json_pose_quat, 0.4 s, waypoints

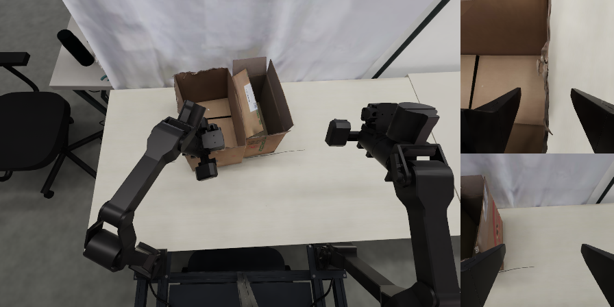R 354 -302 327, 78 -1 -62, -3 -100 -2, 86. L 333 82 180, 16 -42 -90, -98 -18 -9, 56. Camera 78 31 848, 35 -1 -94, -2 -100 0
{"right": {"position": [0.354, -0.302, 0.327], "rotation": [0.003, -0.901, 0.016, -0.434], "gripper": 0.086}, "left": {"position": [0.333, 0.082, 0.180], "rotation": [0.109, 0.741, -0.632, 0.201], "gripper": 0.056}}

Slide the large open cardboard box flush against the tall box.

{"left": {"position": [0.331, 0.084, 0.201], "rotation": [0.105, 0.736, -0.631, 0.221], "gripper": 0.075}}
